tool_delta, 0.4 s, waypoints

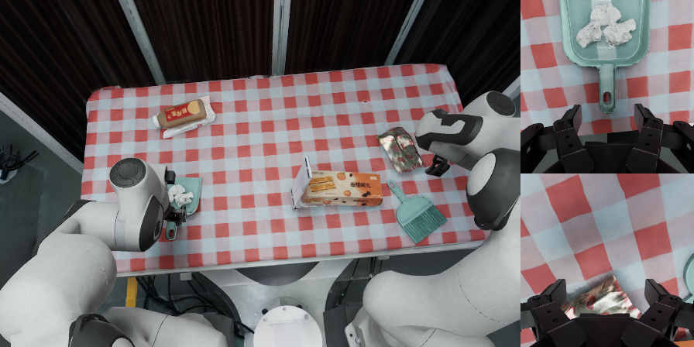R 492 1142 483, -11 99 2, -23 -1 -97, 85. L -258 1073 277, 0 100 -3, 100 0 -3, 59. Camera 1192, -1 93 36, 100 1 0

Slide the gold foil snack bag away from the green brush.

R467489537500499499501 L500500500500500500500
